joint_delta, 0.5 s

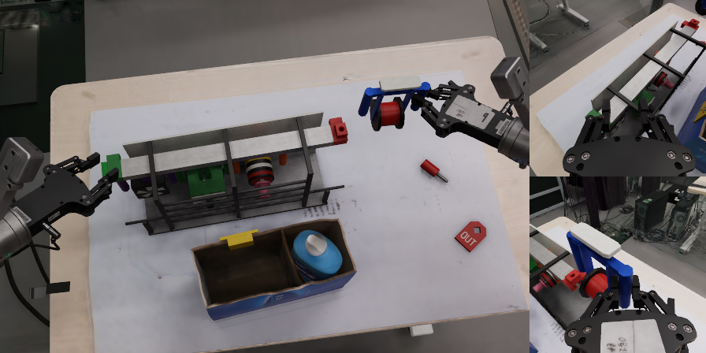R joints 39 67 -47 -76 65 2 41, 565 -313 263, 69 68 -26, 70 -71 -1, 14. L joints -26 67 31 -108 -64 28 -22, 497 181 283, 62 -67 -41, -72 -69 5, 32. Camera 175 -16 1030, 35 -5 -93, -13 -99 0

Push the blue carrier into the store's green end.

R480501502248520585255486 L423384546446528609608501
